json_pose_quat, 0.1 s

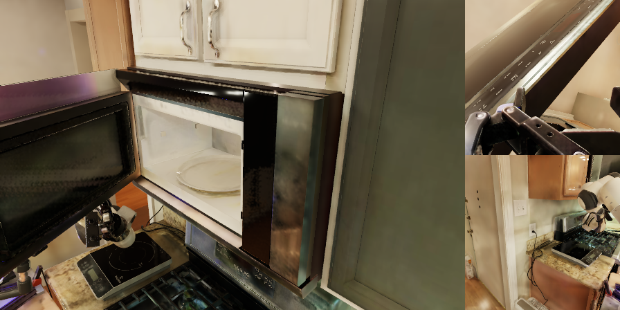R 245 -639 487, -42 -45 78, -37 -70 -61, 88. Camera -126 -1543 1008, 70 62 -35, 67 -74 0
{"arm": {"position": [0.245, -0.639, 0.487], "rotation": [0.252, -0.153, -0.291, 0.910], "gripper": 0.088}}

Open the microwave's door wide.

{"arm": {"position": [0.241, -0.636, 0.457], "rotation": [0.257, -0.161, -0.285, 0.909]}}
